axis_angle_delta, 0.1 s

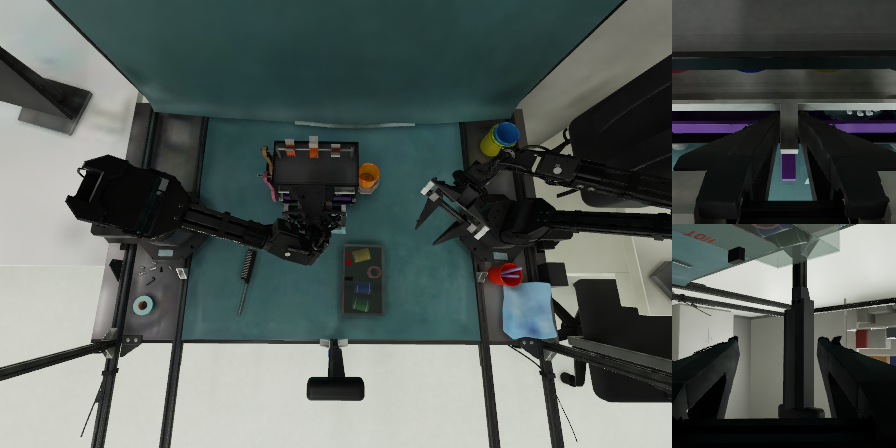R -51 -207 209, -61 55 -57, -67 -75 -2, 45. L 59 49 106, 76 0 -64, 0 -100 0, 10. Camera -154 5 783, 21 -1 -98, 1 -100 1

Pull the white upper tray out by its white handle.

right position: 0.0 0.0 0.0; rotation: -0.25 -0.01 0.97 0.1; gripper: 4.6
left position: -3.5 0.1 0.0; rotation: -0.41 0.51 -0.75 0.2; gripper: 0.0
